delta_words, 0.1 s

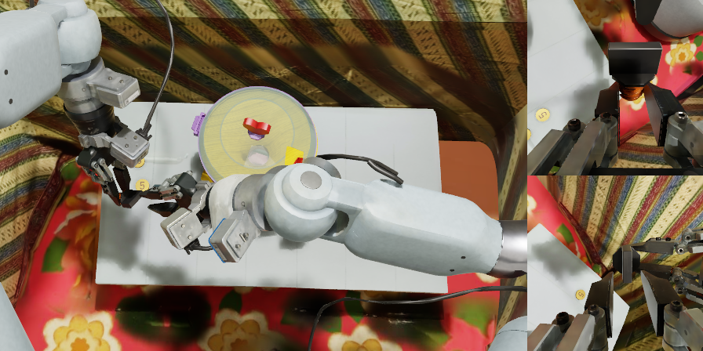R -176 1002 238, -76 63 17, -43 -68 60, 25. L -227 1041 253, 12 83 -54, -49 -42 -76, 20. Camera 1316, 0 96 27, 100 0 0

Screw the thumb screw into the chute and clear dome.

R left 5 down 4 away 2 tipaway 0 close 1 L right 0 tipaway 0 close 15
